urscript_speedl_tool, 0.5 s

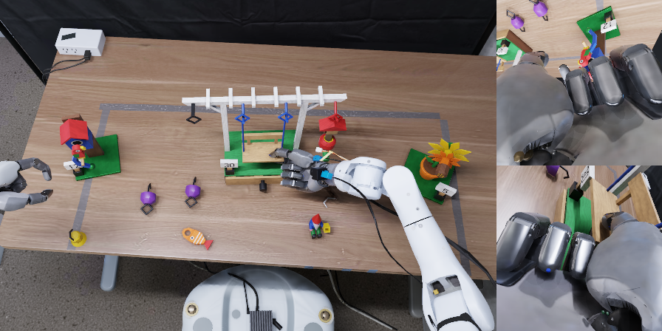R 58 1017 522, -95 -1 32, 3 -100 6, 3, tips -41 -159 229, -38 -168 229, -20 -146 137, 1 -146 132, 19 -154 122. L -426 854 366, 52 85 13, -31 4 95, 23, tips -33 153 231, -32 184 232, -8 146 136, 12 148 130, 31 153 121. Camera 1133, 0 90 43, 100 0 0

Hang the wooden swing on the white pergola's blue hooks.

speedl(in_tool([-0.001, -0.015, 0.000, 0.00, 0.00, 0.00]), a=5) # right
rq_move(255) # right
set_thumb([0.000, 0.000, 0.000]) # right
set_index([0.000, 0.000, 0.000]) # right
set_middle([0.000, 0.000, 0.000]) # right
set_ring([0.000, 0.000, 0.000]) # right
set_little([0.000, 0.000, 0.000]) # right
speedl(in_tool([0.000, 0.000, 0.000, 0.00, 0.00, 0.00]), a=5) # left
rq_move(188) # left
set_thumb([0.000, 0.000, 0.000]) # left
set_index([0.000, 0.000, 0.000]) # left
set_middle([0.000, 0.000, 0.000]) # left
set_ring([0.000, 0.000, 0.000]) # left
set_little([0.000, 0.000, 0.000]) # left
